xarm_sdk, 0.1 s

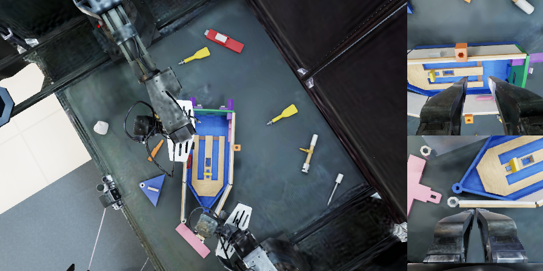R -44 -221 88, -10 35 -93, 83 55 12, 2. L -10 28 147, 0 -1 -100, 58 81 -1, 24. Camera -4 -55 863, 5 8 -100, 85 -52 0
right.set_servo_cartesian([-43.9, -221.5, 87.5, 172.9, -20.1, 126.1])
right.set_gripper_position(27)
left.set_servo_cartesian([-10.3, 28.3, 147.4, -179.7, 0.2, 144.4])
left.set_gripper_position(314)

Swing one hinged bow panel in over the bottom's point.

right.set_servo_cartesian([-50.9, -208.2, 90.5, 172.7, -21.2, 126.9])
right.set_gripper_position(22)
left.set_servo_cartesian([-11.4, 28.8, 143.2, -180.2, -0.1, 144.1])
left.set_gripper_position(317)
